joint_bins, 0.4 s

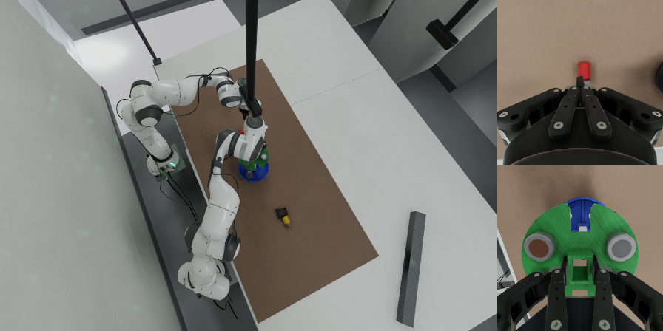R joints 43 21 1 -68 -1 89 -40, 476 47 320, -1 -1 -100, 100 -10 -1, 33. L joints 13 2 -25 -114 1 117 -2, 561 333 176, -1 0 -100, -13 -99 0, 0. Camera 273 -331 1453, 13 28 -95, 91 -42 0

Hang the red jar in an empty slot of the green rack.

128 125 128 120 127 136 126 0 128 128 128 128 128 128 128 0
